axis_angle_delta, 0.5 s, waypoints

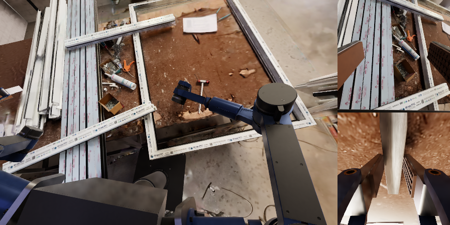R 619 -158 32, 40 1 -92, 0 100 1, 25. L 314 523 447, 78 0 -62, 29 -89 36, 75. Camera 142 -175 874, 34 12 -93, 14 -99 -7

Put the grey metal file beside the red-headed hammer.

right position: -0.1 -0.2 -1.2; gripper: 4.4
left position: 0.0 0.0 0.0; rotation: -0.78 -0.01 0.62 0.1
